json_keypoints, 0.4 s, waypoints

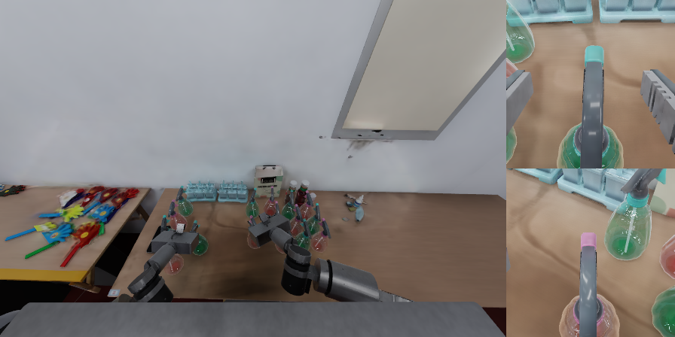R 467 -23 251, 72 38 -58, 46 -89 0, 78. L 443 283 223, 83 -5 -56, -6 -100 0, 53. Base. Camera 78 0 895, 75 0 -66, 0 -100 0
{"right": {"points": [380.2, -68.1, 320.7, 444.7, 20.5, 251.4, 489.7, -66.5, 251.3]}, "left": {"points": [344.2, 289.5, 290.1, 441.1, 246.9, 222.8, 445.5, 319.7, 222.6]}, "base": [0.0, 0.0, 0.000]}

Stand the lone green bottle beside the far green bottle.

{"right": {"points": [380.2, -68.1, 320.7, 444.8, 20.2, 251.4, 489.5, -66.4, 251.3]}, "left": {"points": [350.0, 290.5, 250.7, 444.0, 243.1, 182.5, 452.2, 315.6, 182.5]}, "base": [-0.2, 0.0, 0.000]}
